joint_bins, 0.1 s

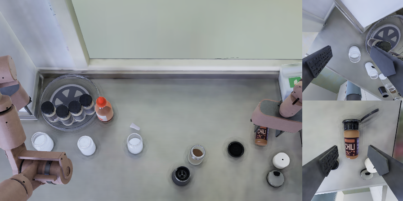R joints -23 52 14 -84 72 87 57, 435 -368 69, 1 0 -100, -22 -98 0, 62. L joints -129 -105 85 -103 25 138 -29, 430 429 162, 2 3 -100, 68 -73 -1, 82. Camera 65 11 1230, 38 0 -93, 1 -100 0

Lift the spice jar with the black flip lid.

126 128 128 130 126 126 128 175 128 128 128 128 128 128 128 255
